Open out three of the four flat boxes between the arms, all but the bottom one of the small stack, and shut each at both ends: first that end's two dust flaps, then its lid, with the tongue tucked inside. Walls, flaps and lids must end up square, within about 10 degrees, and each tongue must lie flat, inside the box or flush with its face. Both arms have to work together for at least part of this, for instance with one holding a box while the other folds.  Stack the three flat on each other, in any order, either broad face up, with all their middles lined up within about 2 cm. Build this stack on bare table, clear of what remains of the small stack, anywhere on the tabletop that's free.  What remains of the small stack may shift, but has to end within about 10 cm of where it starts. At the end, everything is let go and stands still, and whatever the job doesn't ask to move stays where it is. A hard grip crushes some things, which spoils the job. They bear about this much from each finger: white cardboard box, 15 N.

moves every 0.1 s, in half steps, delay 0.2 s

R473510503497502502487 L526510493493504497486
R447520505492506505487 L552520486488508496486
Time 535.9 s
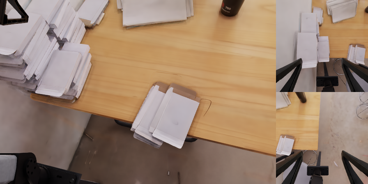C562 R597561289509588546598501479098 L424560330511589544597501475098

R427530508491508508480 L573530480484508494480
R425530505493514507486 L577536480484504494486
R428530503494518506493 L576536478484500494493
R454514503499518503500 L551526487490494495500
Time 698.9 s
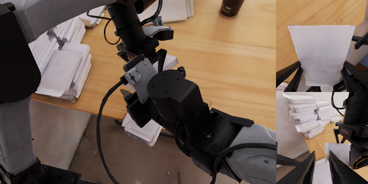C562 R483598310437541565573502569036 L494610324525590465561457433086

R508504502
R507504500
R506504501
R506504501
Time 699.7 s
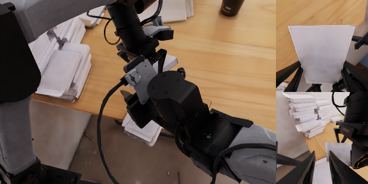C562 R483599309437542565572503569036 L494610324525590465561457433086

hold
hold
hold
hold
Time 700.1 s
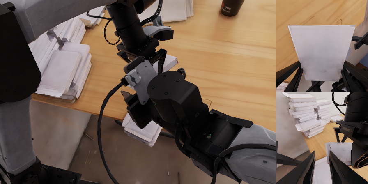C562 R483599309437542565572503569036 L494610324525590465561457433086

hold
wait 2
R498498497
R497500495
R497504495
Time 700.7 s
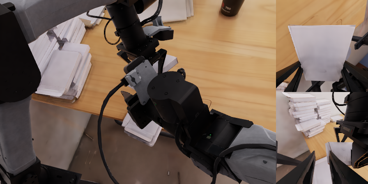C562 R483599309437542565572503569036 L494610324525590465561457433086

R498506494
R498508494
R500510493
R498510494
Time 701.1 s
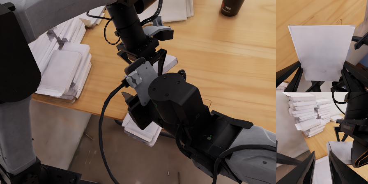C562 R484600309437542565572503569036 L494610324525590465561457433086

R498512494
R497506495
R495506496
R494502499
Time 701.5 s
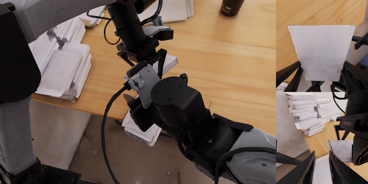C562 R484602308437542565572503569036 L494610324525590465561457433086

R494502499
R494502499
R494502499
R496502498
R497504499
hold
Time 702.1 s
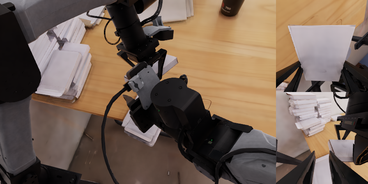C562 R484601308436542565572503569036 L494610324525590465561457433086

R501504502
hold
hold
hold
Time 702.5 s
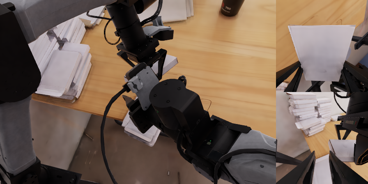C562 R484602308437542565572502569036 L494610324525590465561457433086

R503504501
R504508500
R507512500
R510514501
R511512502
R510508505
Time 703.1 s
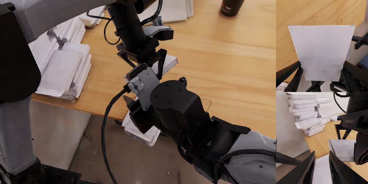C562 R484603307437541565572502569036 L494610324525590465561457433086

R508506505
R507504503
R507504503
R507504503
